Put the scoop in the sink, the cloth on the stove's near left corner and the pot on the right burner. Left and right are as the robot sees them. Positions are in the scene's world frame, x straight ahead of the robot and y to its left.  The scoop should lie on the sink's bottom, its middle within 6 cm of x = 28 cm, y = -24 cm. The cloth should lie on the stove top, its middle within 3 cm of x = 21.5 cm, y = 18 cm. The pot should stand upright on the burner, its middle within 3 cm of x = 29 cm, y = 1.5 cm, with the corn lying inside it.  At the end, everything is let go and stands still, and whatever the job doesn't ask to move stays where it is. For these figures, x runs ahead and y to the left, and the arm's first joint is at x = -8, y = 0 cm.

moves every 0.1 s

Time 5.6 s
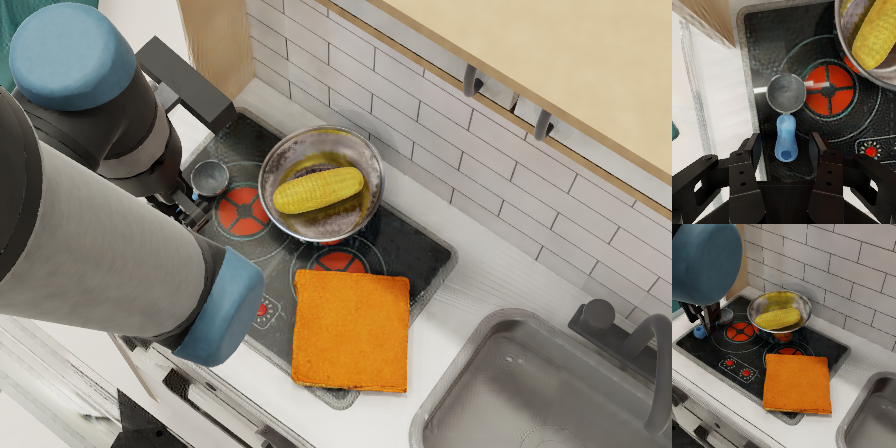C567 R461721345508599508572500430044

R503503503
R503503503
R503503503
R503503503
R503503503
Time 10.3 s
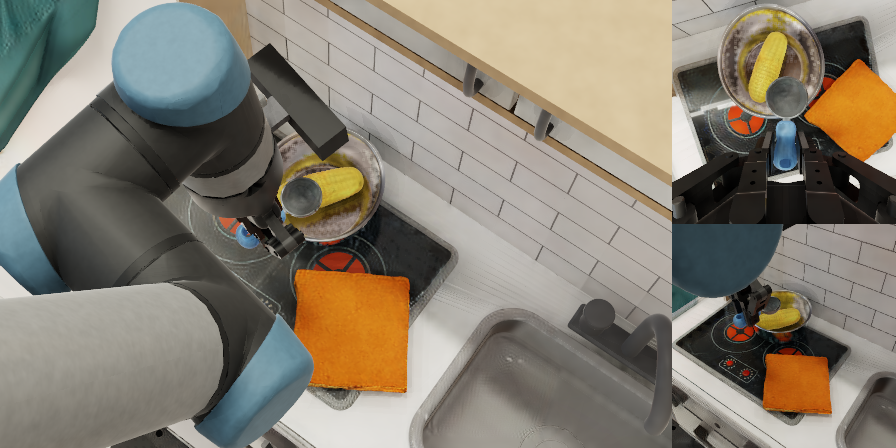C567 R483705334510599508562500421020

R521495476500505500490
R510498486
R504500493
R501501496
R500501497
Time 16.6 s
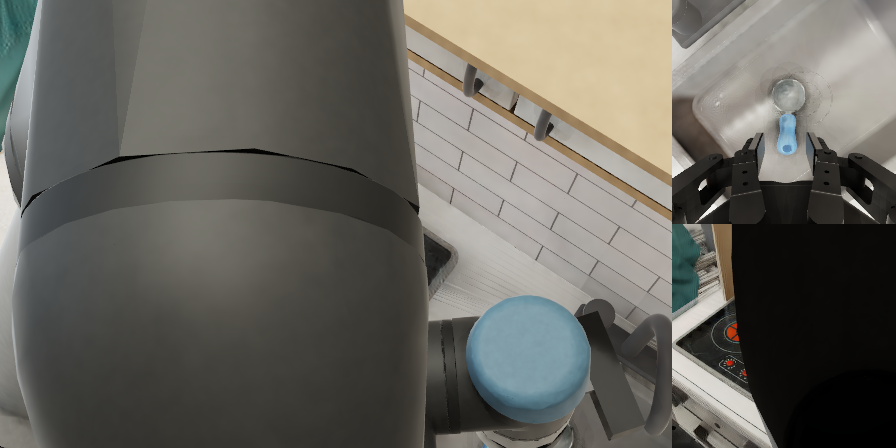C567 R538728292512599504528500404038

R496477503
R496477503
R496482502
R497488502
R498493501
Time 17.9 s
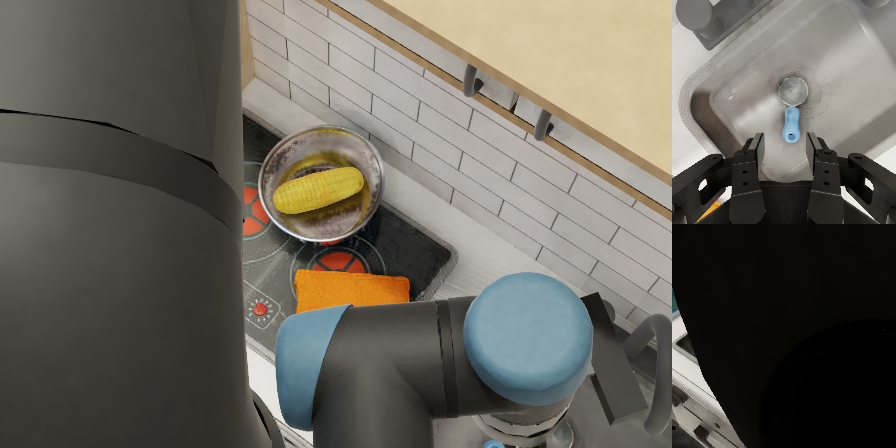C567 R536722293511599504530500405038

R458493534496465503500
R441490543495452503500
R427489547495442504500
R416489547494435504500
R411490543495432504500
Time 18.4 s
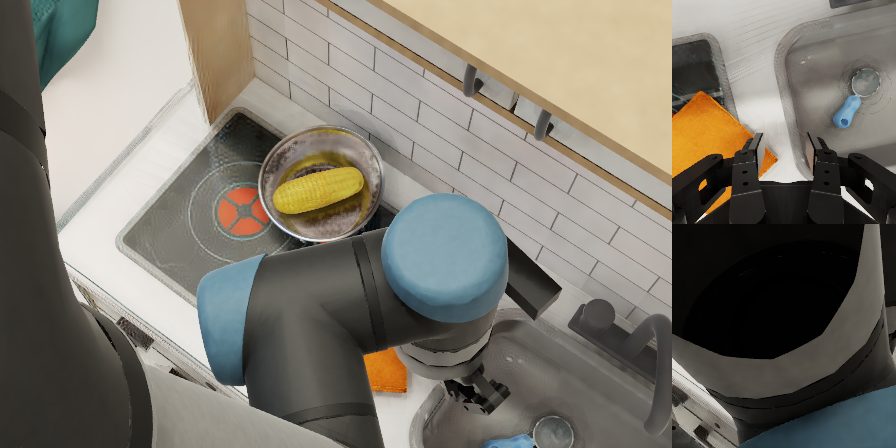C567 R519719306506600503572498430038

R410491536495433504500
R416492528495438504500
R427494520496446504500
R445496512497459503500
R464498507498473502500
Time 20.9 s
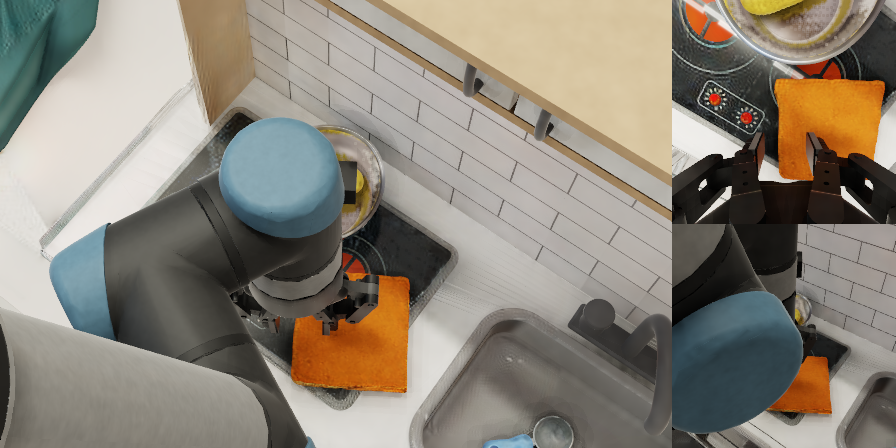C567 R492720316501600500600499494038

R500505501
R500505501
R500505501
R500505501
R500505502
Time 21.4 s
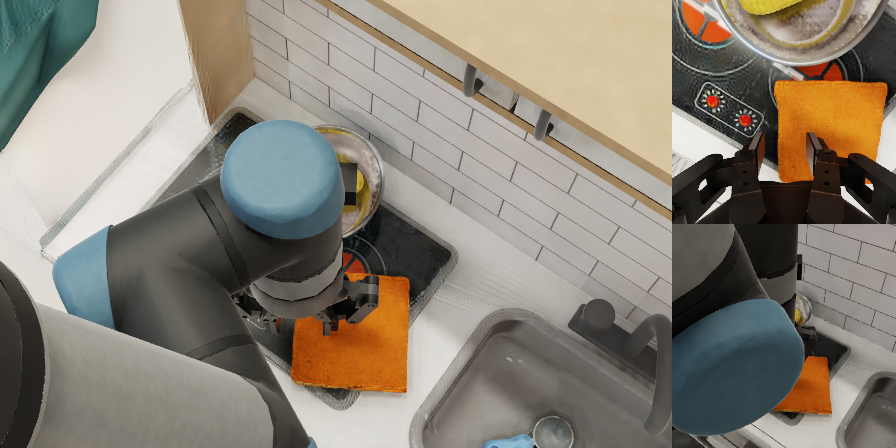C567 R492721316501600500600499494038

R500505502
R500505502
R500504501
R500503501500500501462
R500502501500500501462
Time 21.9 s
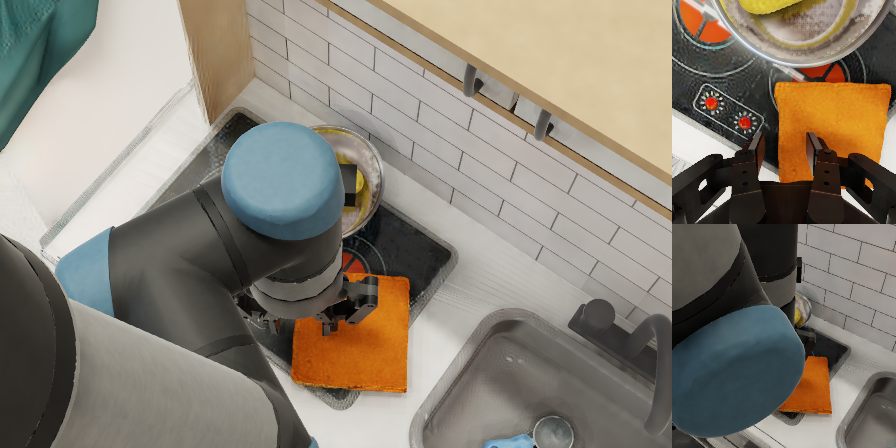C567 R492722317500600500600500494038

R500501501500500501462
hold
R501501500500501500477
R501500500500501500491
R501500500500501500491
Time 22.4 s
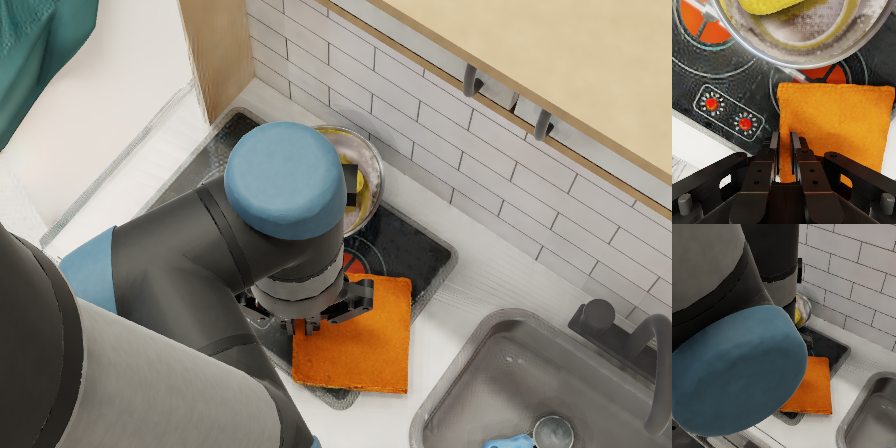C567 R492723317500600500600500494009

R501500500500501500491
hold
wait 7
R498498500500501500491
R496494501500506500491
R492488502500513500491
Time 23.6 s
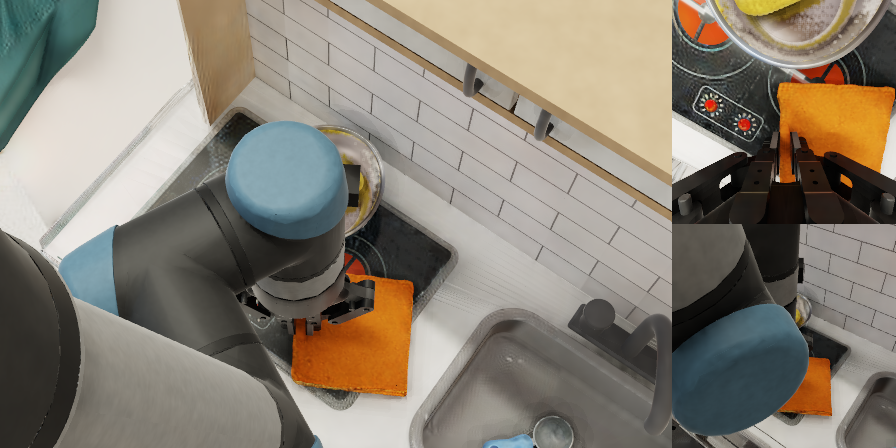C567 R492722317500600500600500491009

R487482503500521500491
R483476504500528500491
R479472504500532500491
R477470503500534500491
R477471502500534499491
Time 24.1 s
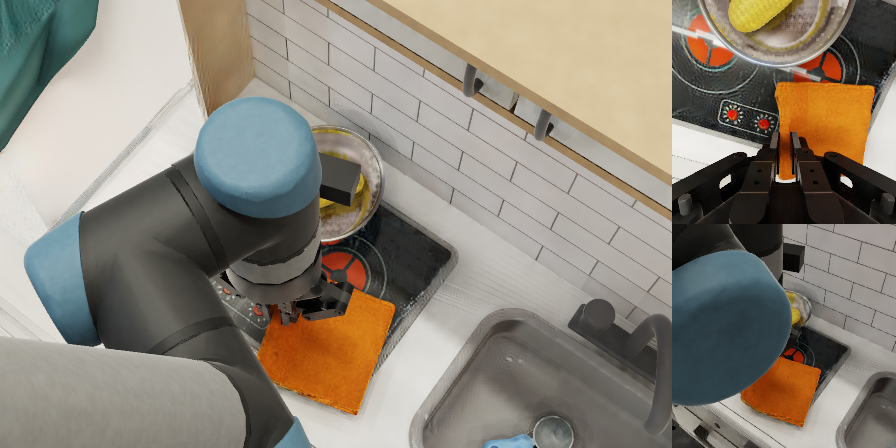C567 R486716318499600500593501464009

R479474501500530499491
R483480501500523499491
R488487500500515500491
R493492500500509500491
R496496500500504500491
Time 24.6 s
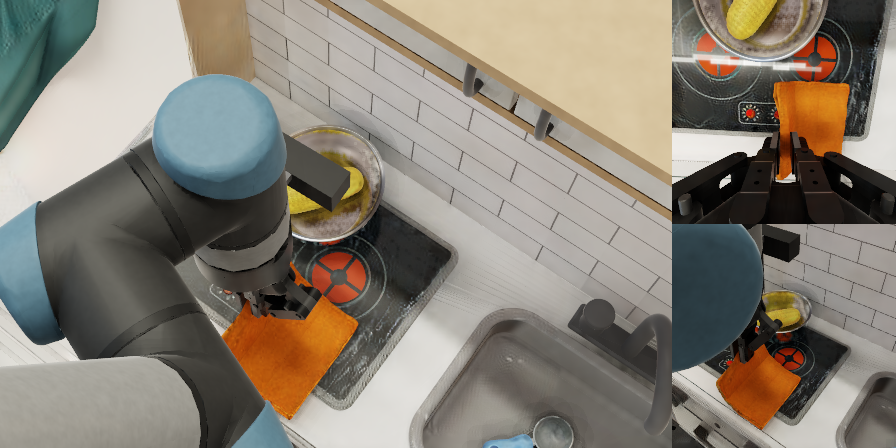C567 R482710318500600500583500444009

R498497500
hold
hold
hold
hold
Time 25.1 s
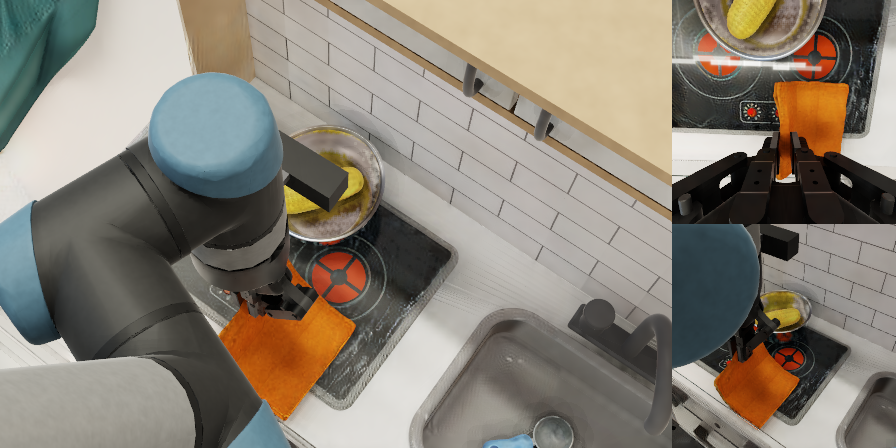C567 R481710318500600500582500443009

R498501504
R492503514
R482506529500501500491
R468511544
R453516557500502500491
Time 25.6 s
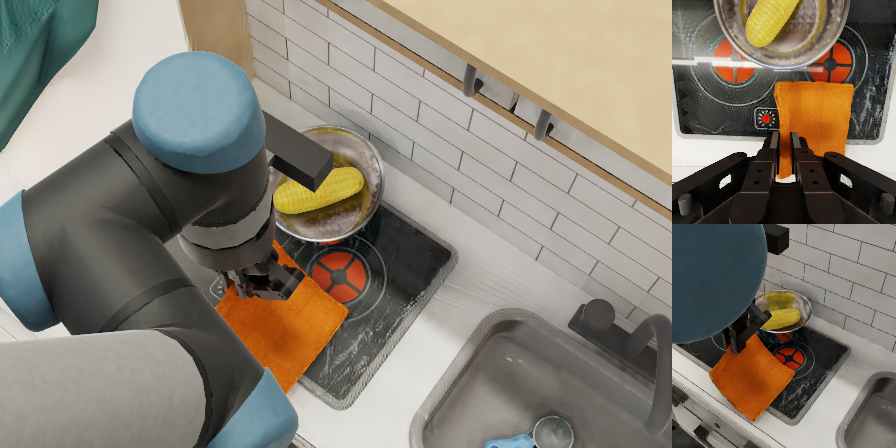C567 R478711324500600500582500443009

R438521564500503500491
R426525565
R420527559
R423527549500502500491
R437523535
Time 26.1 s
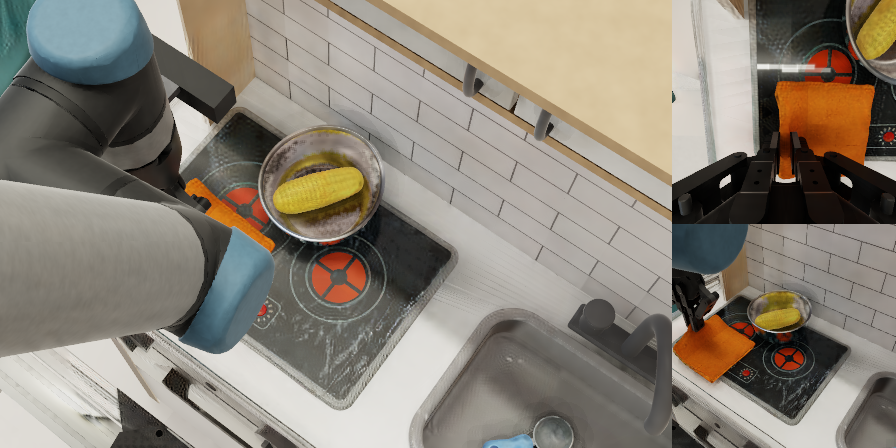C567 R457717342500600500581500441009

R457517522
R474511512
R487506506
R494504503
R498503501
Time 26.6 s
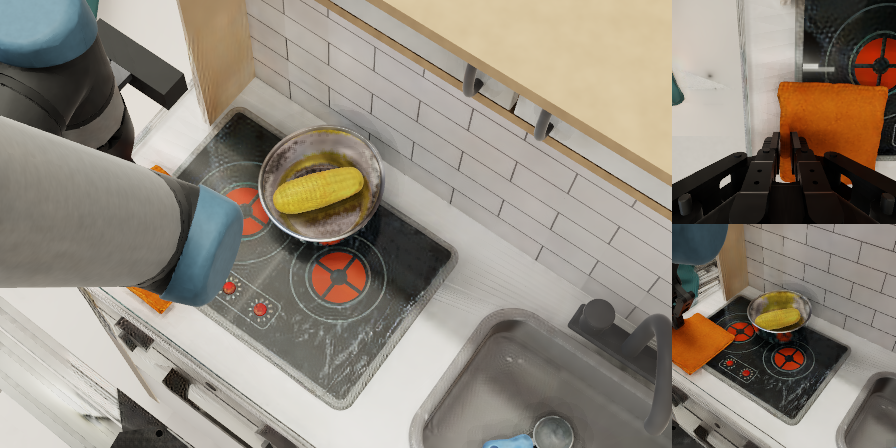C567 R449720346500600500580500440009

R499502500
hold
hold
hold
hold
R501499500500500500519
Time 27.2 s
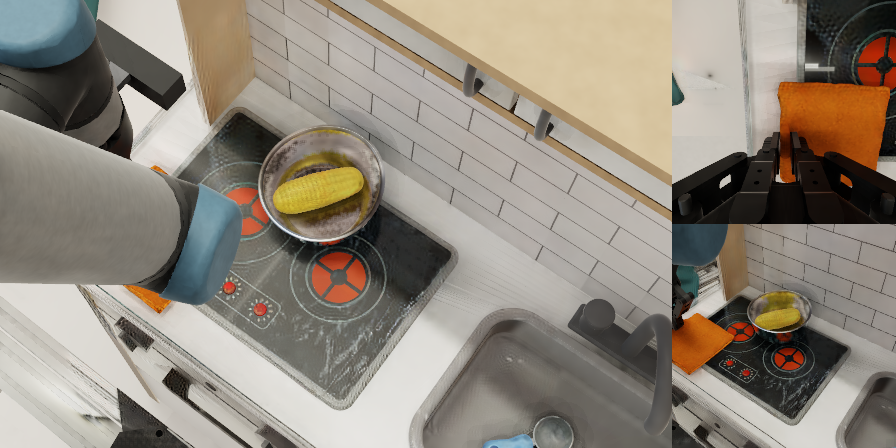C567 R448721347500600500580500440009

R501499500500500500519
R501499500500500500519
R501499500500500500519
R500499500500500500509
hold
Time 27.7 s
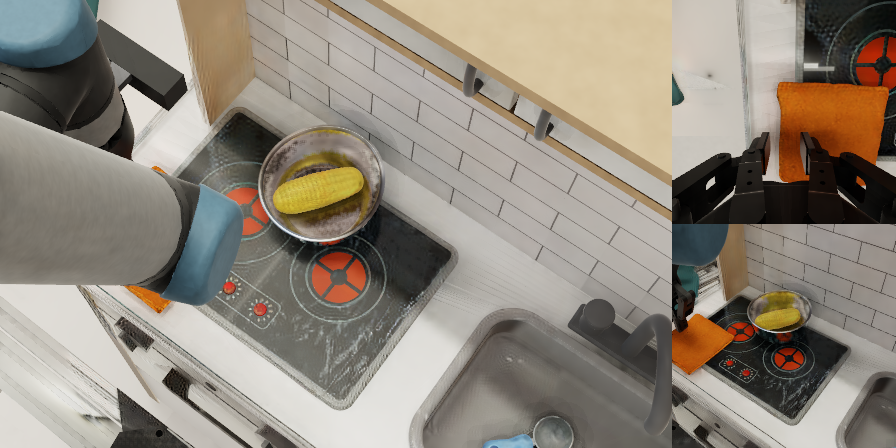C567 R448721346500600500580500440028

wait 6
R500495500
R500489500
R500483500
R500479500
R500476500
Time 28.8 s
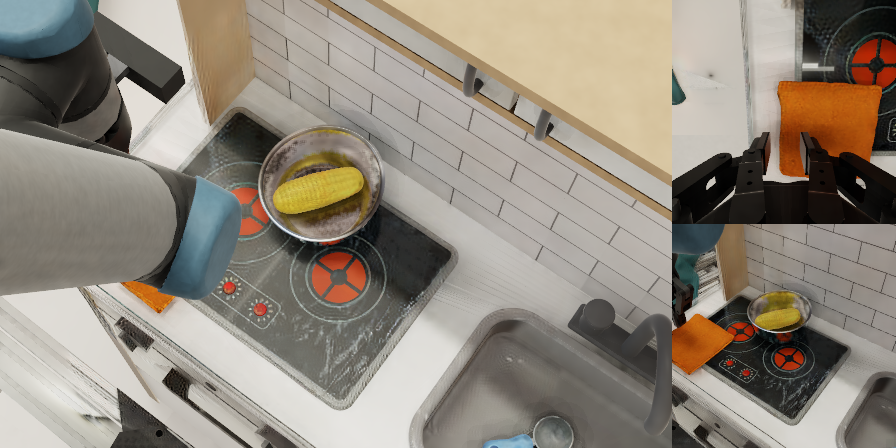C567 R448717346500600500580500440028

R500475500
R500477500
R500483500
R500489500
R500494500
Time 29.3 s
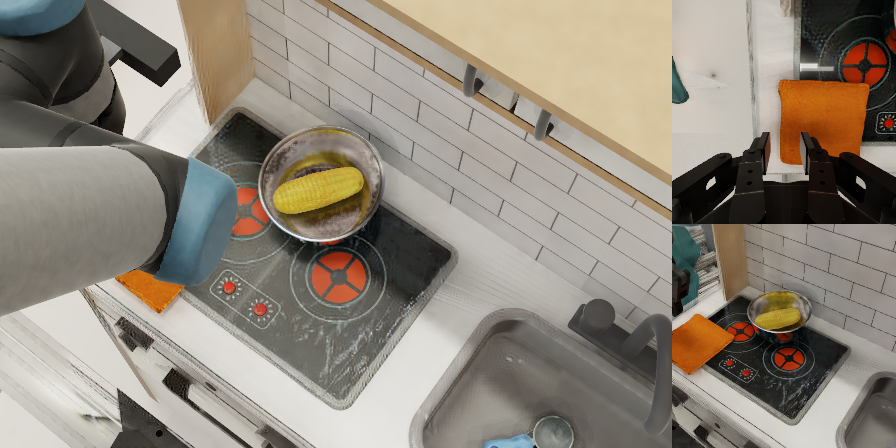C567 R448711346500600500580500440028

R500497500
hold
hold
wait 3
R504501500500502500500
R515501499501507502500
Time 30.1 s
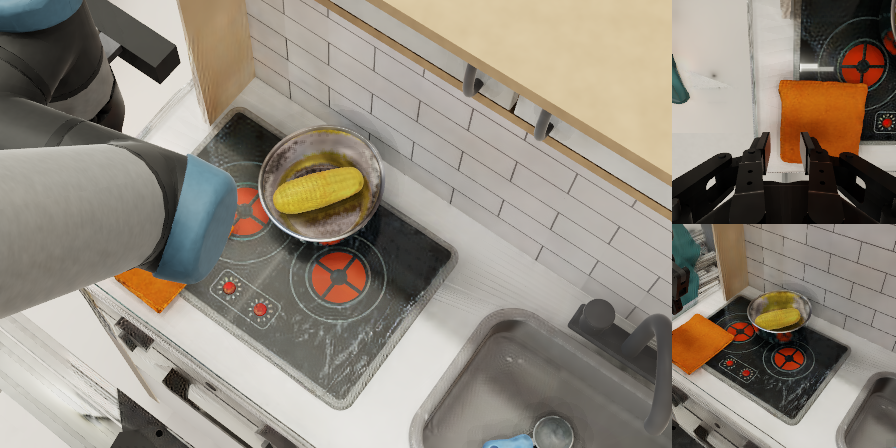C567 R449710347500600500580500440028

R531501497503514504500
R550501493506523507500
R567500489508531508500
R581498483511538509500
R589497477513542509500
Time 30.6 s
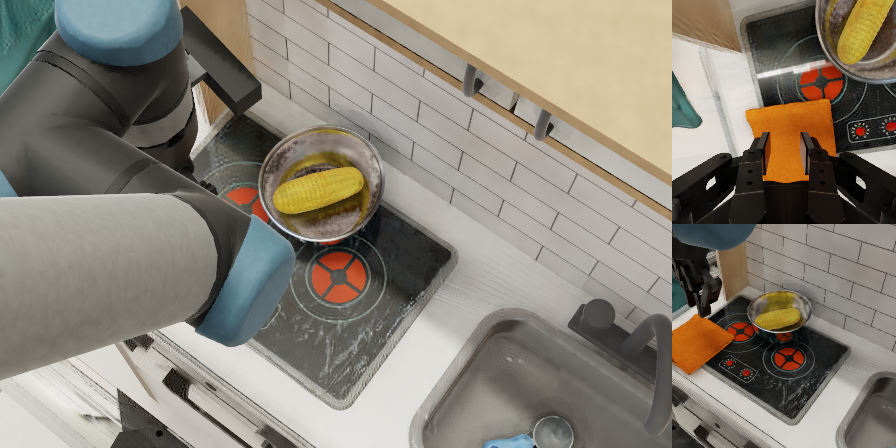C567 R464710345494600507563509423028

R592495471515544509500
R589494467515543508500
R581494466515540506500
R568494468513534504500
R551495474510526503500
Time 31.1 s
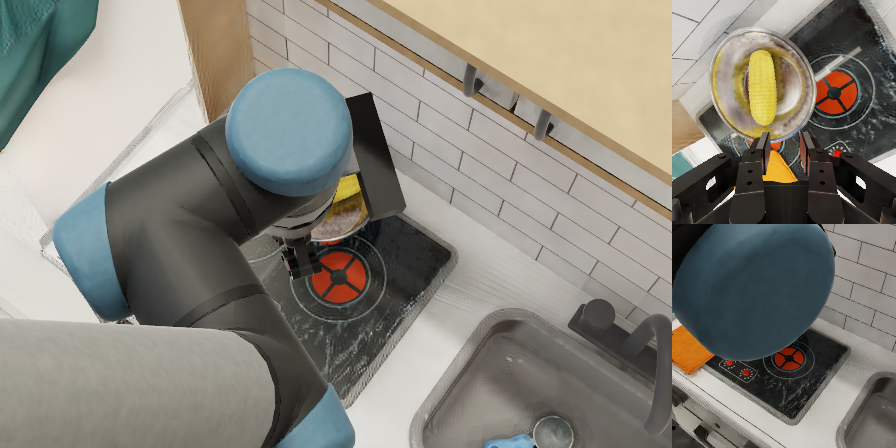C567 R488709337493597524528525407028

R533497481506517502500
R519498488503510501500
R509499493502505501500
R504499496
R501500498
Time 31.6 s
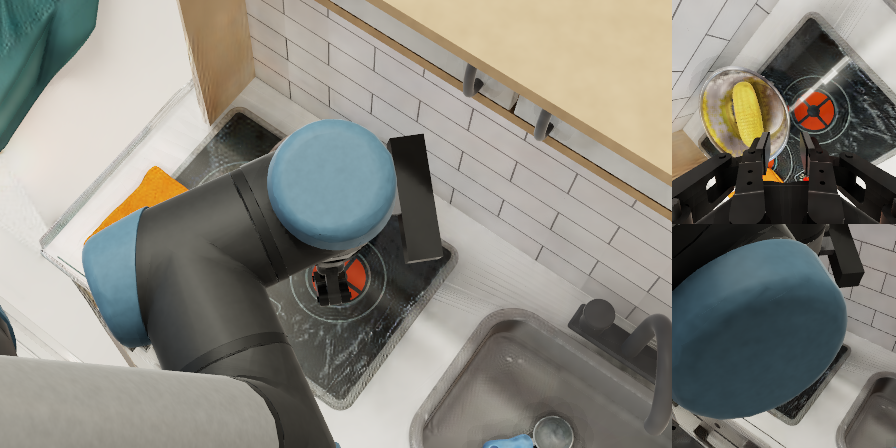C567 R496708332495595530514530406028

hold
hold
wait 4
R501504502
R502508503
R502511504
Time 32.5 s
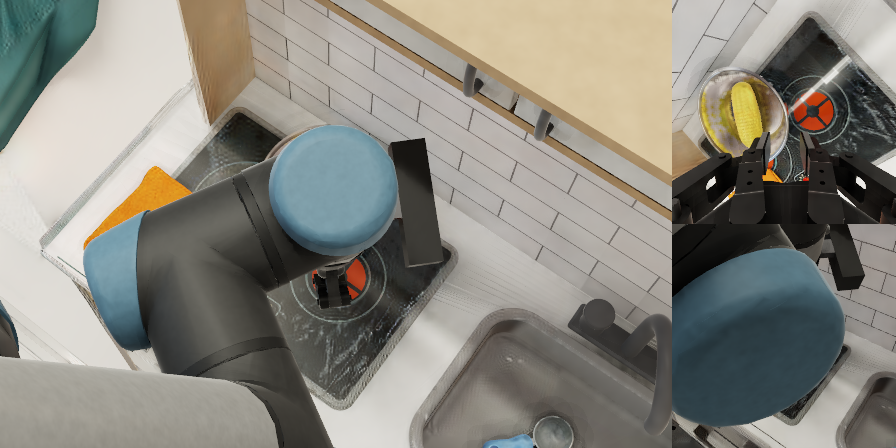C567 R496709332495595530513531406028

R502513505
R502513505
R502513504
R502512504
R502511504
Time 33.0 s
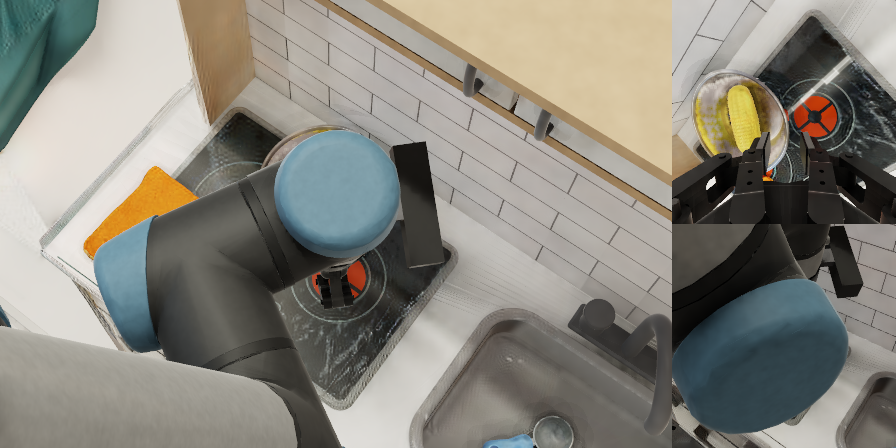C567 R497712333495595530514531406028

R502510504
R502509503
R502508503
R502507503
R502506503
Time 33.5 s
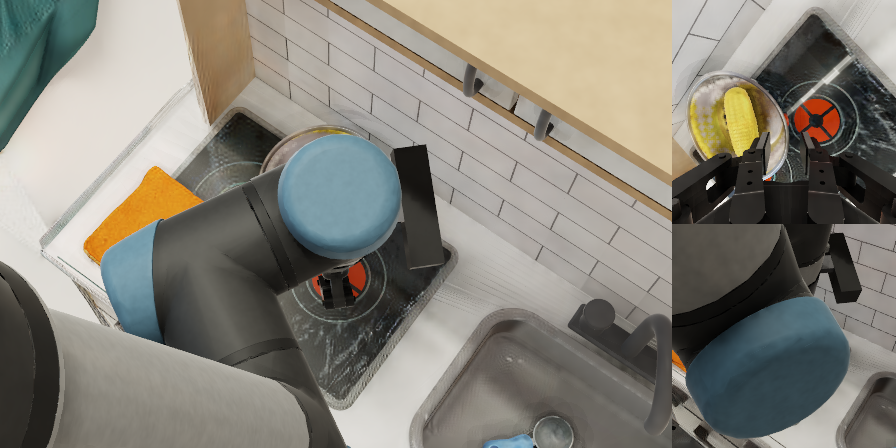C567 R497715334495595530514531406028

R502506503
R502505502
R502505502
R502504502
R502504502
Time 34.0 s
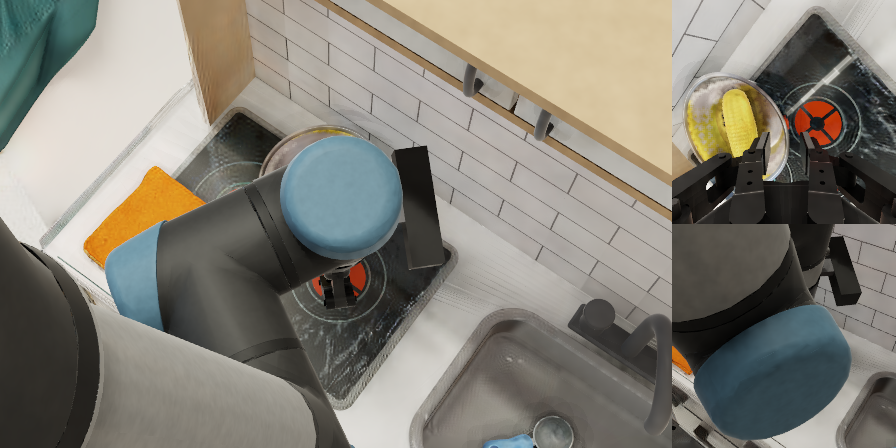C567 R497716335495595530514531406028

R502504502
R502505502
R502505502
R502505502
R502505502
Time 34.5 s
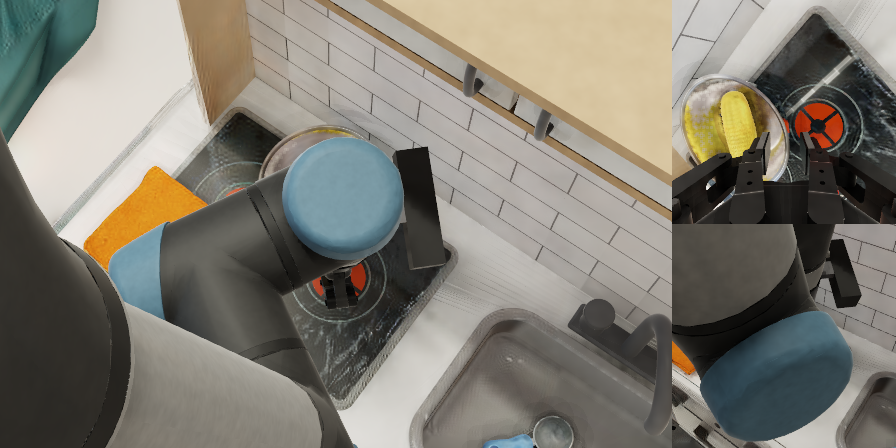C567 R498717335495595530514531406028

R501504502
R501504502
R501503501499501500472
R501502501499501500472
R501501501499501500472
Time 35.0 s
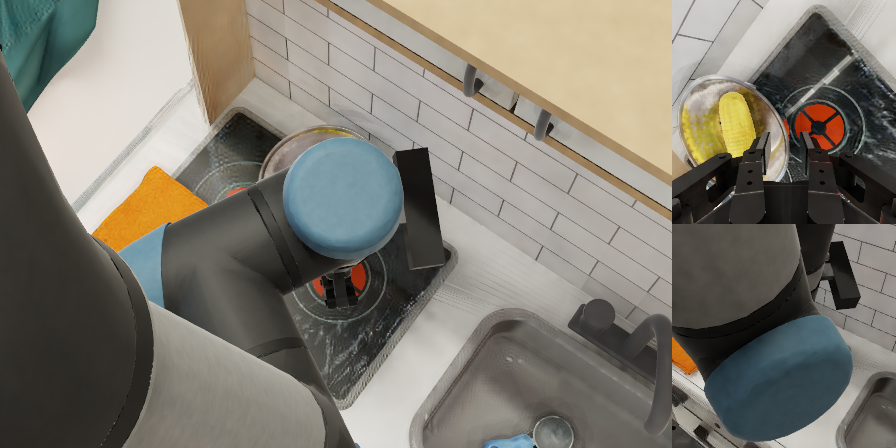C567 R498718335495595530513530406020

hold
R501500501500500500487
R501501500500500500493
R500501500500500500493
R500501500500500500493
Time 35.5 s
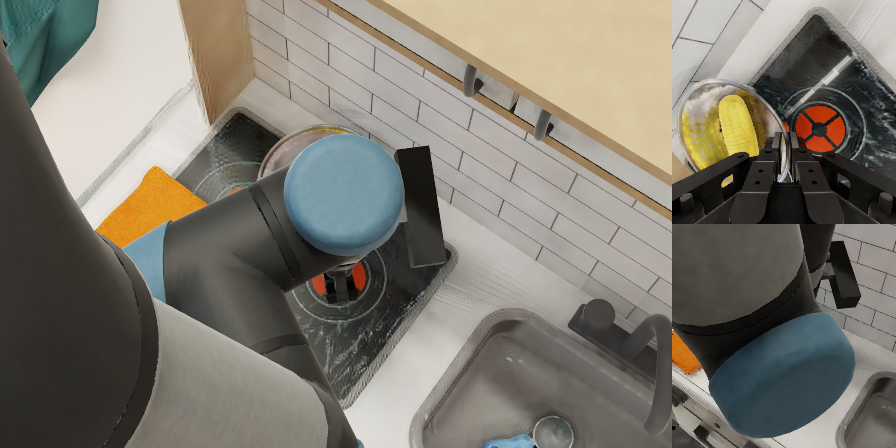C567 R498718336496595530513530406006

hold
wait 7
R499494499
R499488499
R499482499
R500478499
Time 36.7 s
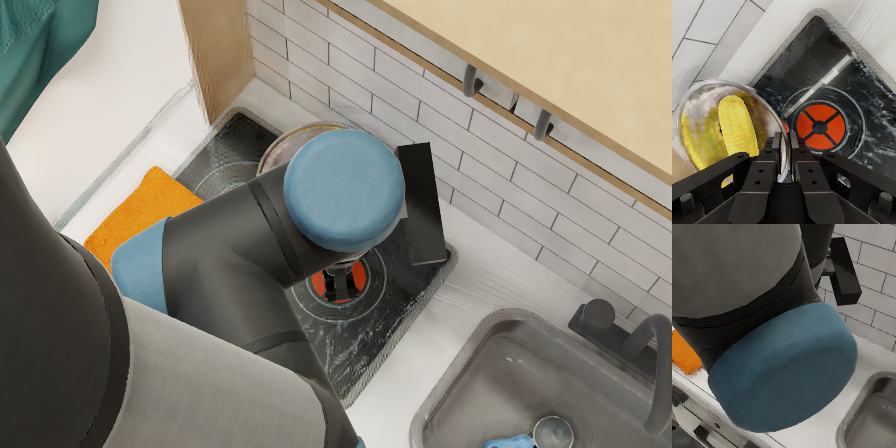C567 R498716336495595530513530405006

R500481499
R500486500
R500491500
R501494500
R501496500
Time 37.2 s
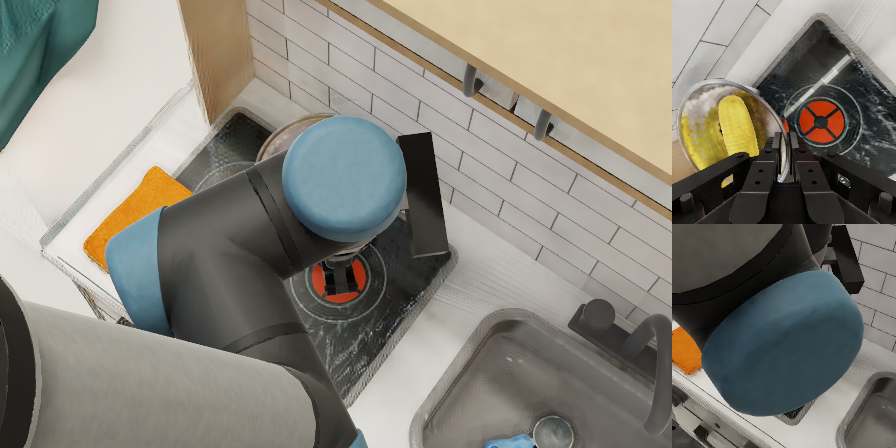C567 R498713336495595529513530405006

R501497500
hold
hold
hold
hold
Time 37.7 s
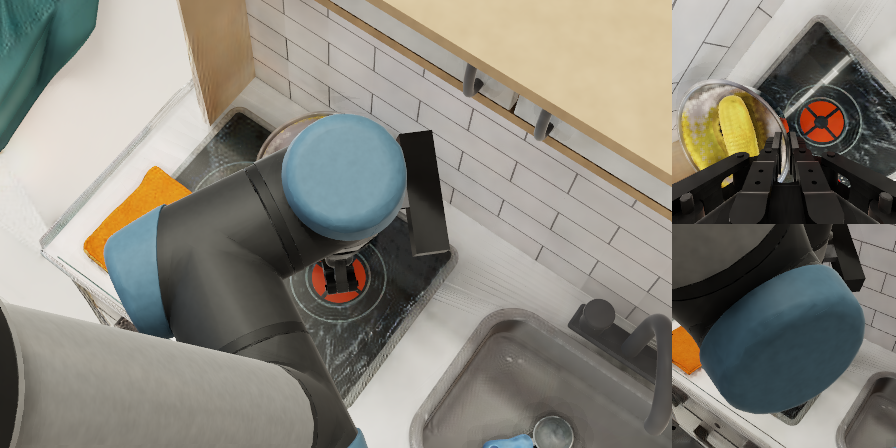C567 R498712336495595530513530405006

R504504488
R511513462
R515520439
R514521434
R509516447
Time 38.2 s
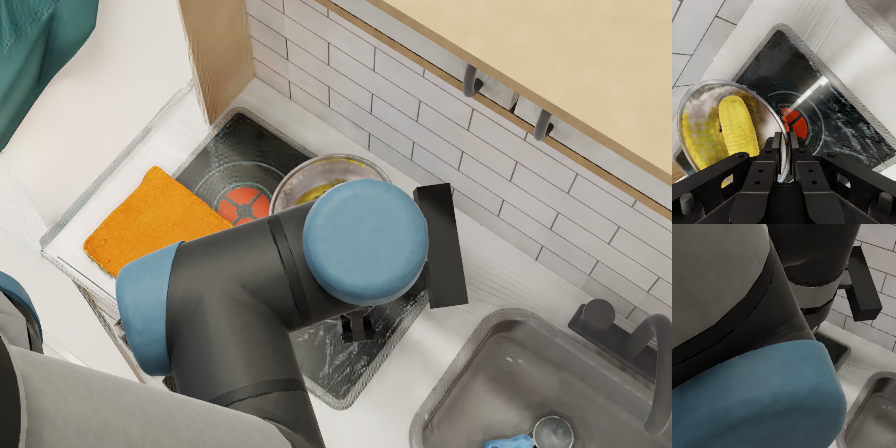C567 R502716324496595530513530406006

R504511466
R501506481
R499503491
R499502496
R499501498
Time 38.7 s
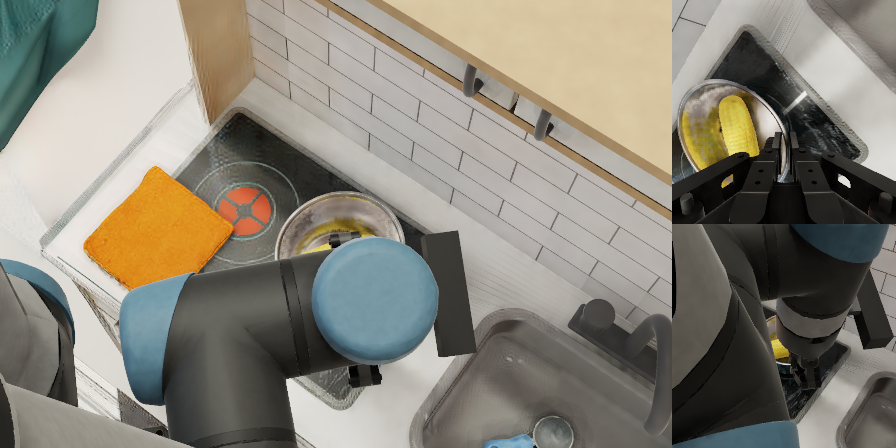C567 R502717318496595530513530406006

hold
hold
hold
R499500501500500500522
R499500501500500500522
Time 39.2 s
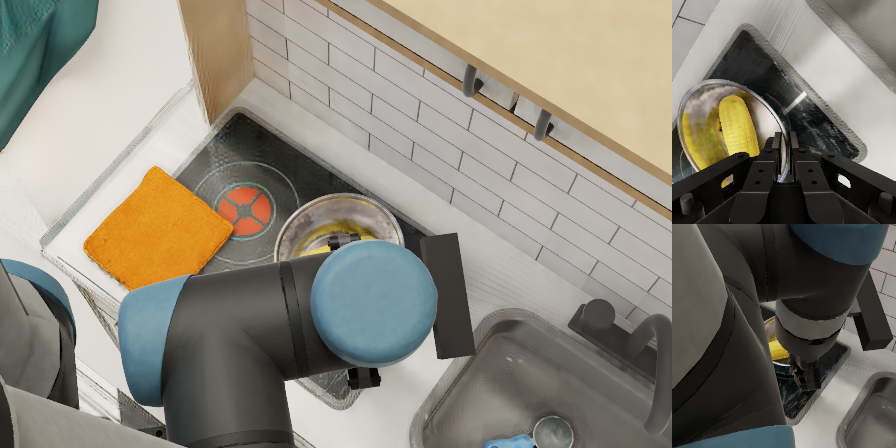C567 R502718317496595530513530406006

R499500501500500500522
R500500501500500500522
R500500501500500500511
hold
hold
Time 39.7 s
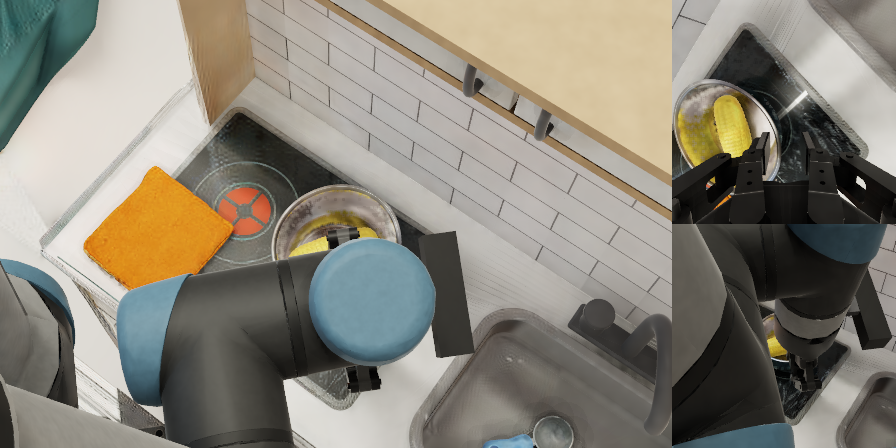C567 R502718318496595530513530406028

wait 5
R500494498
R500489496
R501483494
R501479493
R502477492
R501478493
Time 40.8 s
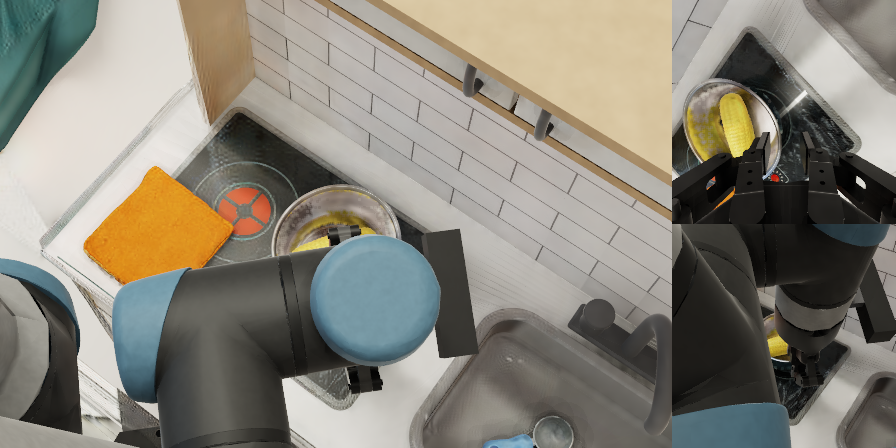C567 R502713316495595530513530406028

R500478494500500500540
R499477494500500500540
R498477495500500500540
R498476495500500499540
R498475495500499499540
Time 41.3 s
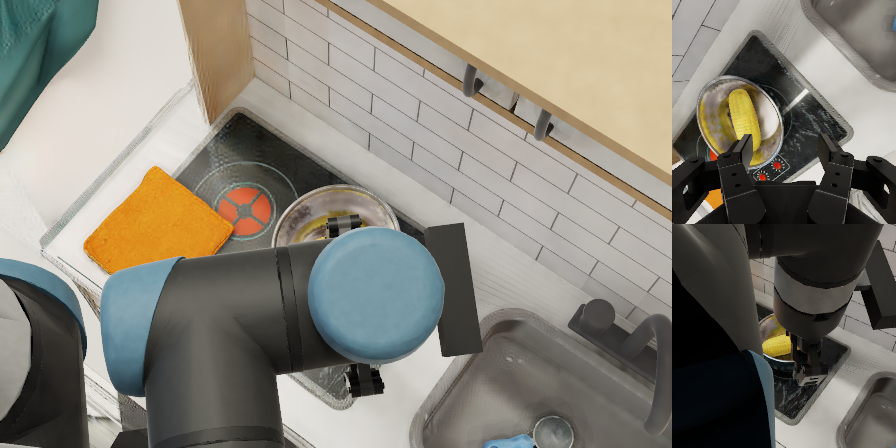C567 R502706315495595530513530405063

R498475495500499499527
R498478496500499500517
R498484497500500500516
R499490498
R500494498
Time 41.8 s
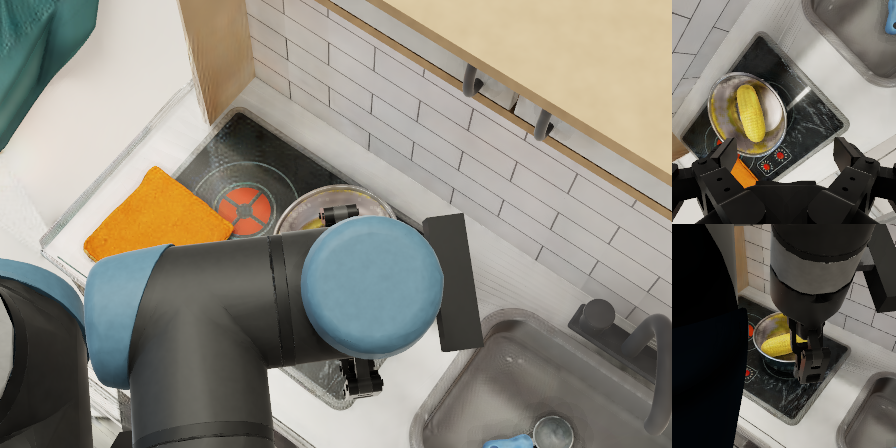C567 R501701314495595530513530406085

R500497499
R500498499
hold
hold
hold
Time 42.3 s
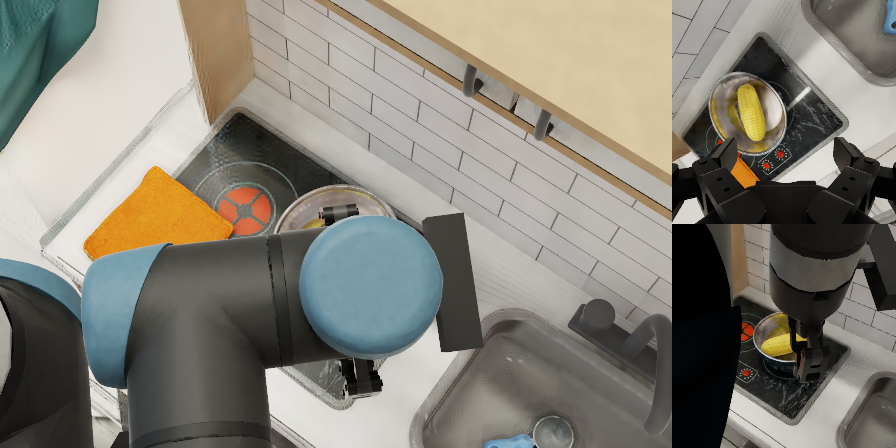C567 R501700314495595530513530406084

hold
hold
hold
hold
hold
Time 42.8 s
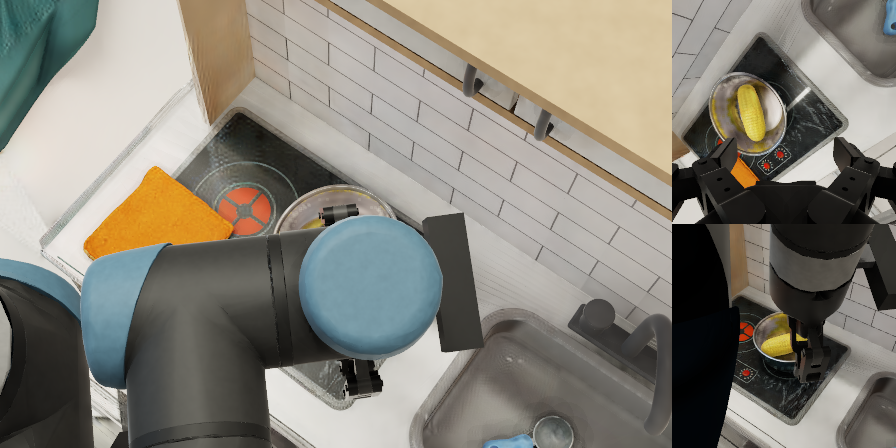C567 R501700313496595530513530406084

hold
hold
hold
hold
hold
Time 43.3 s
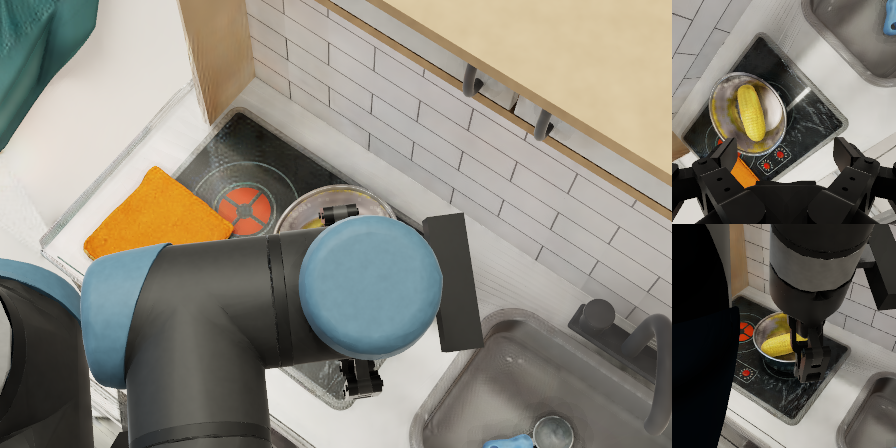C567 R501700313496595530513530406084

hold
hold
hold
hold
hold
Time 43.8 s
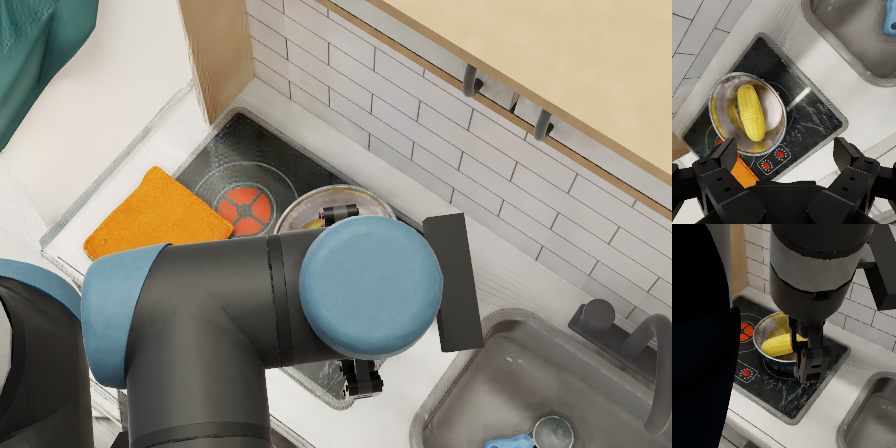C567 R501700313496595530513530406084

done
